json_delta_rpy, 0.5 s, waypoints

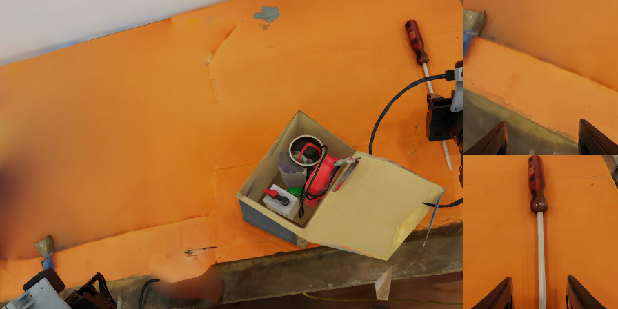R 413 -343 52, 80 -10 -59, -12 -99 0, 39. L 201 346 98, 67 21 -71, 41 -90 12, 52. Camera 151 -35 713, 35 13 -93, -17 -96 -20

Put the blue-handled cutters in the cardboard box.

{"right": {"position": {"x": 0.1, "y": 0.1, "z": 0.3}, "rotation": {"roll": -0.1, "pitch": -0.1, "yaw": 0.1}}, "left": {"position": {"x": -0.8, "y": 96.3, "z": -30.1}, "rotation": {"roll": 12.6, "pitch": -15.1, "yaw": -9.2}, "grip": 0.52}}
